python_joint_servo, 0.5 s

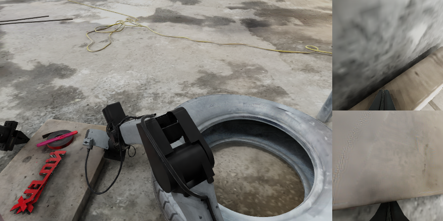R joints 43 136 99 -15 -6 -55, 420 186 26, 38 50 -78, 89 5 46, 1. L joints 46 141 111 -56 41 -36, 412 499 20, 51 -42 -75, 82 -2 57, 2. Camera -126 -109 630, 79 15 -59, 18 -98 0
right.servo_j([0.752, 2.366, 1.730, -0.266, -0.108, -0.960])
right.gripper.move(0.001)
left.servo_j([0.803, 2.458, 1.936, -0.981, 0.717, -0.636])
left.gripper.move(0.002)

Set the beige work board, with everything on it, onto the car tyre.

right.servo_j([0.772, 2.315, 1.719, -0.230, -0.164, -1.014])
right.gripper.move(0.003)
left.servo_j([0.780, 2.430, 1.911, -0.999, 0.843, -0.538])
left.gripper.move(0.003)
